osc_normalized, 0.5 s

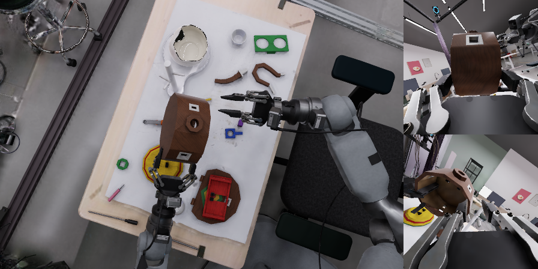R 463 -413 289, 84 54 6, 42 -71 56, 35. L 486 -248 213, 38 -88 30, -83 -47 -30, 89. Camera 399 -233 1037, 8 -11 -99, -78 -62 1

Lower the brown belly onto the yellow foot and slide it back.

[0.098, 0.062, -0.007, 0.000, 0.000, 0.000, 0.30, 0.047, 0.034, 0.004, -0.070, 0.116, 0.016, 0.04]
